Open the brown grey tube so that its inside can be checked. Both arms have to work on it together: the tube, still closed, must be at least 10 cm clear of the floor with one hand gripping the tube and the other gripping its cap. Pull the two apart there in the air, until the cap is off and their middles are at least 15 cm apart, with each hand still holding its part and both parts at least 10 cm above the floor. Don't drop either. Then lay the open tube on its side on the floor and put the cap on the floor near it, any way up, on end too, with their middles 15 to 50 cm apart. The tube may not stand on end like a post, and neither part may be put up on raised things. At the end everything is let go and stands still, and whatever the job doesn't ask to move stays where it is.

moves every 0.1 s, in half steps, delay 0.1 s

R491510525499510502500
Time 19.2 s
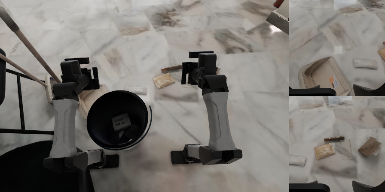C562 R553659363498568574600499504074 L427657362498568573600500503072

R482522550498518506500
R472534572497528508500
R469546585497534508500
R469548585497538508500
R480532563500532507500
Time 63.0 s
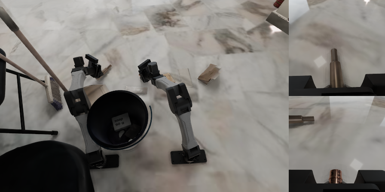C562 R489733420442552562573501568021 L414724431547560565582499443029

R490516512507502504490 L497530538511492490490
R491516506 L499522531510494492490
R493512503 L501520524507496493490
R493508503 L501520520504496493490
R492508502504500501529 L501520517504496493530
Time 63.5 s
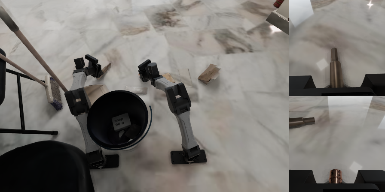C562 R488734422441550564574501567021 L413726433546557568583500444029

R493510500504500501529 L501520517504496493530
R493510500503500499528 L501520517504496493528
R494512498503498499507 L502514518504496493508
R494512498 L501512520504496493500
R494512498 L501512520504498493500
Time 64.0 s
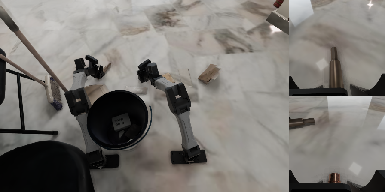C562 R488734422442549565574500567051 L413727433546557568583499444059

R494512498 L500512519504498493500
R494512498 L501512520504498493500
R495490497504498501500 L499492531512498496500
R497470493508498503500 L496470543520498499500
R499440490511500505500 L490446556529498500500
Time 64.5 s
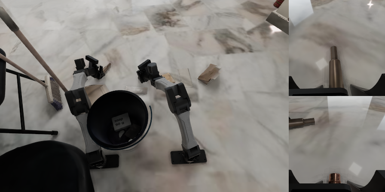C562 R488734422442549565574500567051 L413728433546558568583499445058

R500410488516500505500 L485422567537498502500
R502388487517500506500 L483408570541498503500
R498370492522500507500 L482404567543498504500
R497376498523500508500 L487418556537498502500
R498394499519500508500 L488424547531498501500
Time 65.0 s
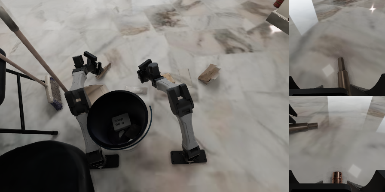C562 R489726419441545567574498567051 L411719439544550575583509445058

R500428500514500504500 L491432539526498500500
R501452498509500504500 L491438535524498499500
R501462498508500503500 L493450529520498499500
R501460498508500503500 L494456527518498498500
R499456502508500503500 L494458524517498497500
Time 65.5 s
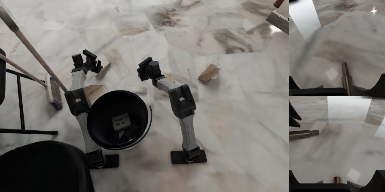C562 R488721419440542568574497567051 L411716441543546577583514446058

R499454502508500503500 L494458524517498497500
R499454502508500503500 L495458523517498497500
R499454502508500503500 L495458523515498495500
R499456502508500503500 L495460523514498497500
R499456502508500503500 L496460521514498497500
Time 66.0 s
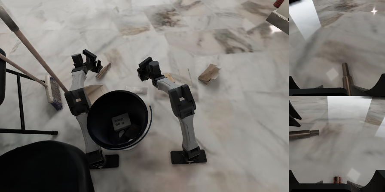C562 R488720419440542568574497567051 L411715441543546578583514446058

R499456502508500503500 L495460523514498497500
R499460502508500503500 L496460521514498497500
R499462502508500503500 L496460521515498495500
R499462502508500503500 L496460521515498495500
R499462502508500503500 L496460521515498495500
R499462502508500503500 L496460521514498497500
R499462502508500503500 L497460522514498497500
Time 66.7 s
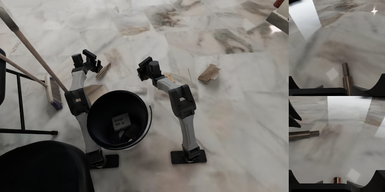C562 R488720419440541568574497567051 L411715441543546578583514446058

R500466500506500502500 L497462519514500497500
R500478500 L497462519514500497500
R500494500 L497462519514500497500
R500506500 L497462519514500497500
R500510500 L497464519514500497500
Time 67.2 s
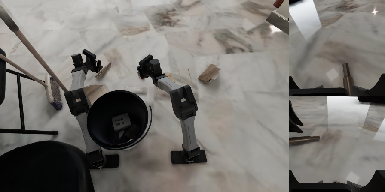C562 R488714419439538570574495567051 L410715442543545578583514447058

R500510500 L499464521514500497500
R500510500 L499464521513500499500
R500510500 L500464519513500499500
R500510500 L500464519513500499500
R501510498 L500468519513500499500
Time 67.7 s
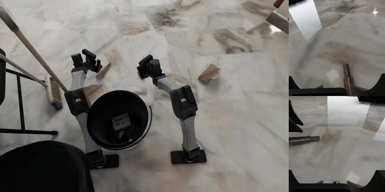C562 R488714419439538570574495567051 L410714442542545579583514447058

R501510498 L498468518511500498500
R500510500 L498468518511500498500
R500510500 L498468518513500499500
R501510498 L499470516511500498500
R499510497 L499472516511500498500
R500510500 L499472516511500498500
R500510500 L499472516511500498500
R501510498 L499472516511500498500
R501510498 L499472516511500498500
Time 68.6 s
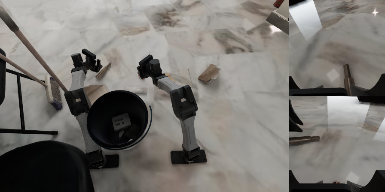C562 R488714419439538570574495567051 L410714442542544579584515447058

R501510498 L500474514511500498500
R501510498 L500478512508502498500
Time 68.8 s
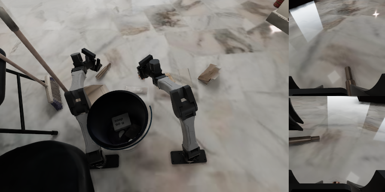C562 R488714419439538570574495567051 L410712443542542580584515448058

done
